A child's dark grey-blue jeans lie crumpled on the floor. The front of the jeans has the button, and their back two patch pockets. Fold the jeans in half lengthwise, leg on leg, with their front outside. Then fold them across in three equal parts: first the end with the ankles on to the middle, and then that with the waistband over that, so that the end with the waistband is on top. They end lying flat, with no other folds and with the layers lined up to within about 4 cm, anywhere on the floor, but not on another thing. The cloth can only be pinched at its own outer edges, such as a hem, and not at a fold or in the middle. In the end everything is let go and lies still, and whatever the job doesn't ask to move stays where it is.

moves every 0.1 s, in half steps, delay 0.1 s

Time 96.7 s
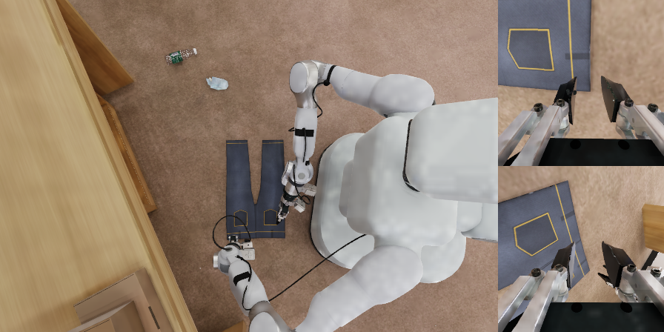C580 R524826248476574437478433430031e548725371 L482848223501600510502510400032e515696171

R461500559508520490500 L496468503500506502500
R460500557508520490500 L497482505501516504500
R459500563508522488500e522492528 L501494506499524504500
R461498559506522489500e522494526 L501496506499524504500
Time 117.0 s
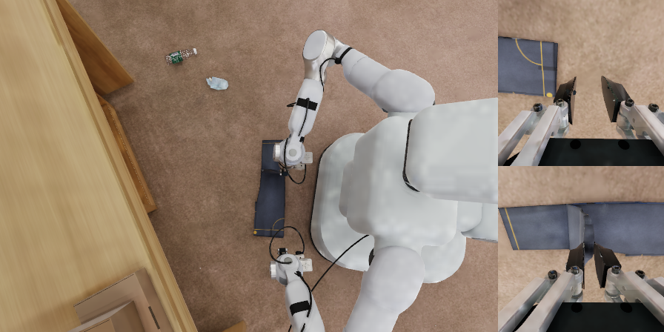C580 R530816298500599490496490401011e558717385 L532824209502600496503496400031e544682144

R496528440494502499490
R496528440494502501490
R497534445
R499544445
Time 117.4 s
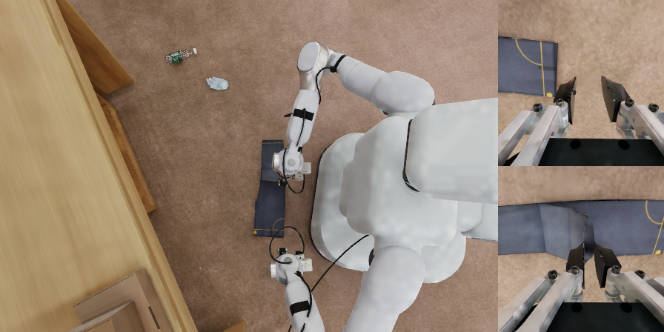C580 R529821288500599487495487401011e554722379 L532824209502600496503496400031e544682144

R500544451
R502544459502502498490
R500544467506502499490
R500542471
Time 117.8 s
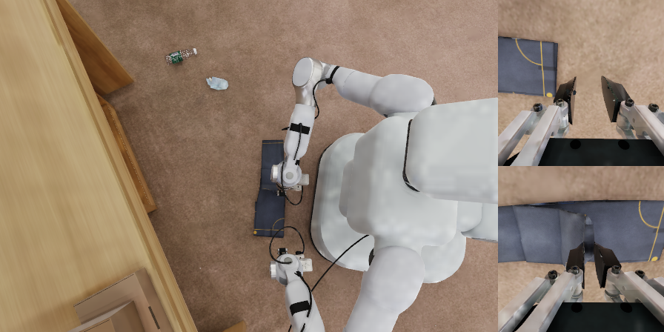C580 R529830279500599487494487401011e551728370 L532824209502600496503496400031e544682144

R502530477504500499490
R500526488508502498490
R500522490510502500490
R500518490508500498490
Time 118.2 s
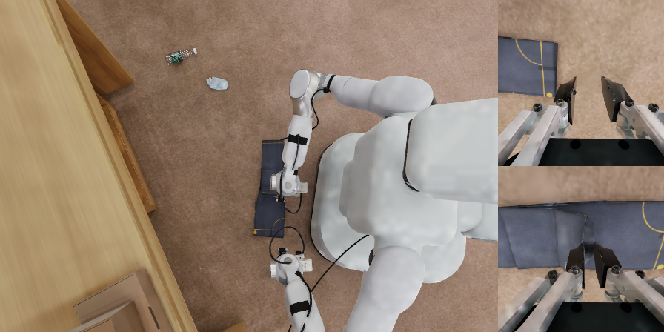C580 R528836275500600492493492401011e549732363 L532824209502600496503496400031e544682144

R502516491506500499490
R499514494506502501490
R501514494506500499490
R501514494506500499490
